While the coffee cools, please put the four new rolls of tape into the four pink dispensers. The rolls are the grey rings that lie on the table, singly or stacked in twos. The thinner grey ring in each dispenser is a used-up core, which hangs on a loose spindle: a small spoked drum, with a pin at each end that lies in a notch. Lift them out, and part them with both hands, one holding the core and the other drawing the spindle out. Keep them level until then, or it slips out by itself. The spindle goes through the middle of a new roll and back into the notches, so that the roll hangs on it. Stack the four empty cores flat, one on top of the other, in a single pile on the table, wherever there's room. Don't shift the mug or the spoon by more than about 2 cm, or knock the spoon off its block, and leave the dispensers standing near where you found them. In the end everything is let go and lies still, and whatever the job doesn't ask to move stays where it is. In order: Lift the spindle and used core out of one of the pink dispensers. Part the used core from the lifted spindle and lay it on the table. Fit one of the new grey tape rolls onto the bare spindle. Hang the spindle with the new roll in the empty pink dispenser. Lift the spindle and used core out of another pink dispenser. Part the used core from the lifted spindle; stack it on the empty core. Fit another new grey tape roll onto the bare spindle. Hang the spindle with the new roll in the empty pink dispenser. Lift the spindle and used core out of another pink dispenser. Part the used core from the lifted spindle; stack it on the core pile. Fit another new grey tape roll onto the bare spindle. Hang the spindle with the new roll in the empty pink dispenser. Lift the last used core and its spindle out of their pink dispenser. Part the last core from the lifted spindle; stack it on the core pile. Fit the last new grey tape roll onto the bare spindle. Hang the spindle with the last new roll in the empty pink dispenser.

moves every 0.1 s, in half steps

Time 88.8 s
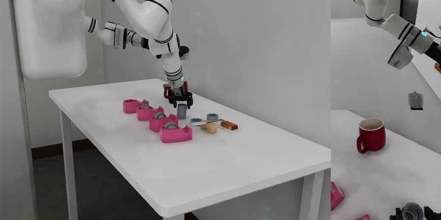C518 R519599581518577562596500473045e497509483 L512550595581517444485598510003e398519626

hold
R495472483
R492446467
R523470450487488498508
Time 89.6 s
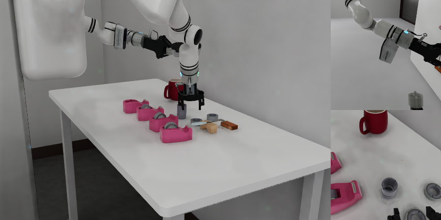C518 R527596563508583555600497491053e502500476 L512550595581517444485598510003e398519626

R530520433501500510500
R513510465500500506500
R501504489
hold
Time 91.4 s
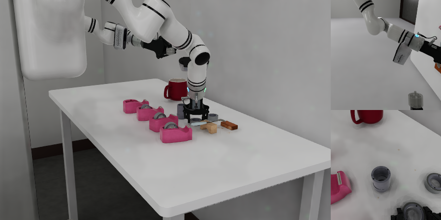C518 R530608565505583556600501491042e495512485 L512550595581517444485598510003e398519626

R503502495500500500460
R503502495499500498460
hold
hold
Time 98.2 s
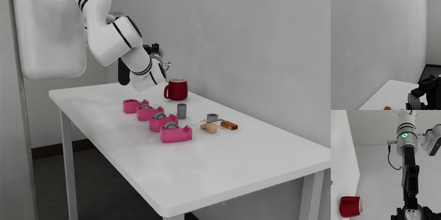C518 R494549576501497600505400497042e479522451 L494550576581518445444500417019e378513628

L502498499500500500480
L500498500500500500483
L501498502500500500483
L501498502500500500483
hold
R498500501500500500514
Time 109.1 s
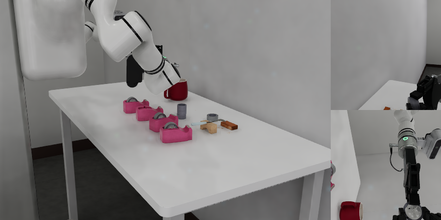C518 R495550574491497600505400497034e484520455 L493549576581518445444500417018e381506633

R498500501500500500467
R498500501500500500467
R498500501500500500467
hold
L499500498500502500514
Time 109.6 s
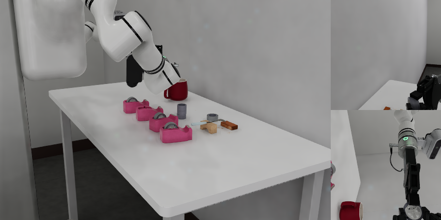C518 R495550575491497600505400497034e484520455 L493549576581518445444500417018e381506633

L499500498500502500511
L492498509517504487508
L483498520536508475500
L490502522562512457489
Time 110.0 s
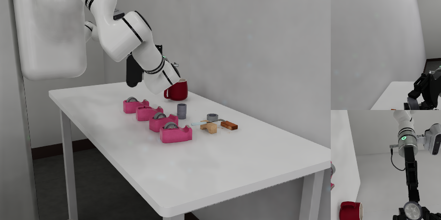C518 R495550575491497600505400497034e484520455 L492548578581517444442526423026e379507632

L503504518584518444489
L508506512587518441493
L508504512588520439500e490540472
L505508511585518442500e491542469
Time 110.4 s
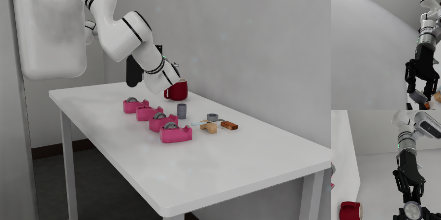C518 R495550575491497600505400497034e484520455 L493548582582517445461587470018e377512628

L504508507583518443500
L511508495557514460500
L519508486535508477500
L527506471516504489500
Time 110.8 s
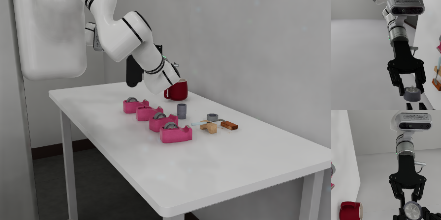C518 R495550575491497600505400497034e484520455 L496550581582518445485598509018e378517625

L534506467
L522504475
L507500490
hold
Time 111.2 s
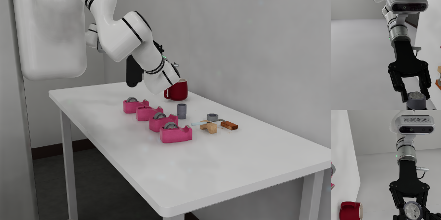C518 R495550575491497600505400497034e484520455 L500551577582517445486599509018e381520624

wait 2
L499504498
L497508497
L497506497500502500482
L499502498500502500483
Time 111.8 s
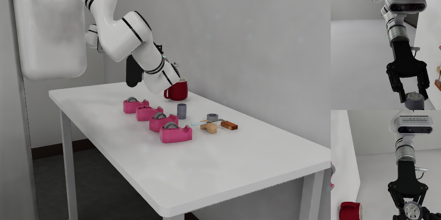C518 R495550575491497600505400497034e484520455 L500551577581517445486599509005e382520624

L499498498500500500493
hold
L505498511
L513500523
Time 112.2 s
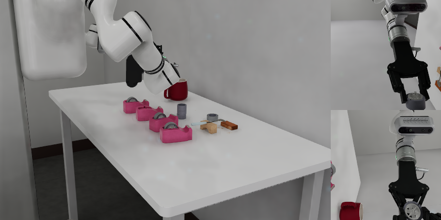C518 R495550575491497600505400497034e484520455 L500551578581517444486599509003e383520624

L526500538
L532498545
L520498527
L506496507
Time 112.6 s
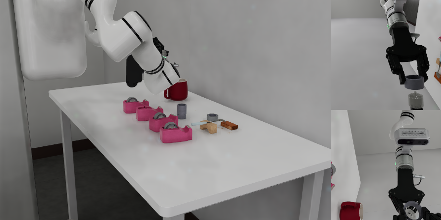C518 R495550575491497600505400497034e484520455 L505551585582517445486598510003e387519625

hold
hold
hold
L481496514
L464492527
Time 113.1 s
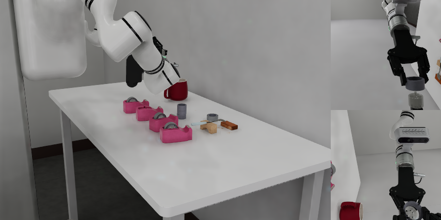C518 R495550575491497600505400497034e484520455 L503550584581517444486599509003e386518626

R512516499494504514490 L459494533
R522532496486510531490 L463494530
R534556494477516548490 L478496517
R541568492470520561490 L492500509
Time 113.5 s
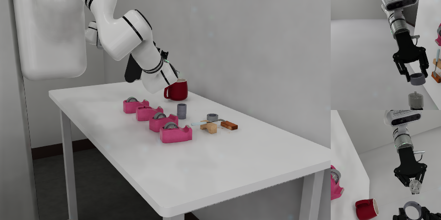C518 R500558574499507600533406507034e485518453 L497549589581517444486599509003e381516627

R545574491468522561490
R543568492468522561490
R539566491470526561490
R537558491469528559490e523476508
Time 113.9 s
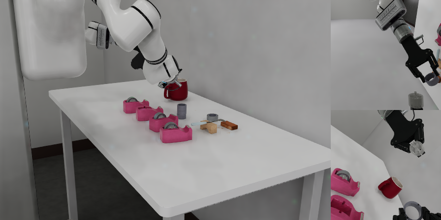C518 R509572572508531595575436515034e490513454 L497549590581517444486599509003e381516627

R527554494469534557490
R527546494468536549490
R515542494469542553490
R515536494468544549490
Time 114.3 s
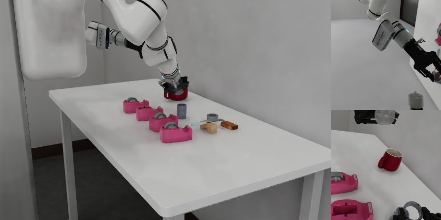C518 R514581571516554583595468502034e493510456 L497549590581517445486599509003e380516627

R505532496470544546490
R502528499470540542490
R498520501478530531490e528476552
R501512502484520523490e525472545
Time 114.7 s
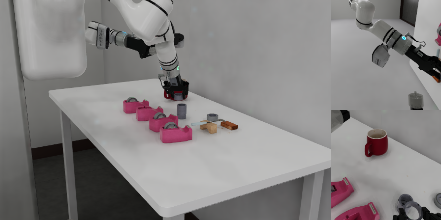C518 R515587571518575564597499475034e497508466 L497549590581517445486599509003e380516627

R506506498492508509490
R504502499
R498504499
hold
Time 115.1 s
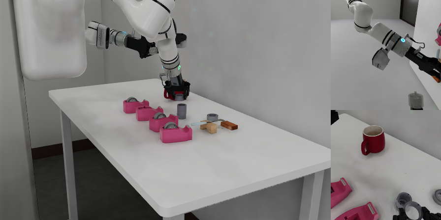C518 R516587570518576562596500473034e498507469 L497549590581517445486599509003e380516627

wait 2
R505512524498500501508
R512522549
R509522554
R505524544
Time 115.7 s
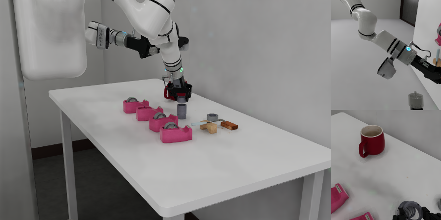C518 R518591578518577562596500472034e498508477 L497549590581517445486599509003e380516627

R500522523
R497514511
R499510502
R500506500
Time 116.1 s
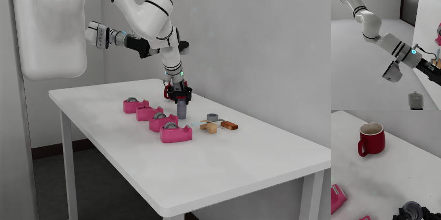C518 R518594580517577562596500472034e497510480 L497549590581517445486599509003e380516627

R499502502500500500514
R500502500500500500512
R500502500500500500508
hold
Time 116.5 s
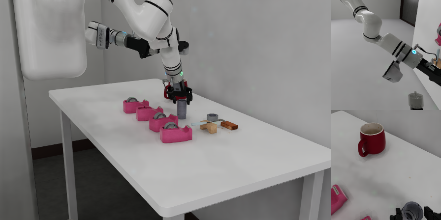C518 R518595580517577562596500472046e497510480 L497549590581517445486599509003e380516627

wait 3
R497472484
R495446468
R552456464499526502507
R605484466495552506507
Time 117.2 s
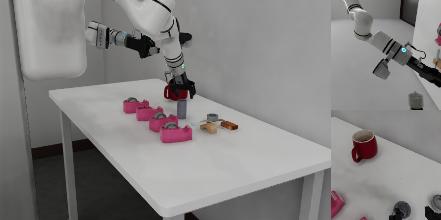C518 R524587575523578559592503460050e498508476 L497549590581517445486599509003e380516627

R611522474498554501505
R597548484503550495500
R557562490506532492500
R524562495507516488500
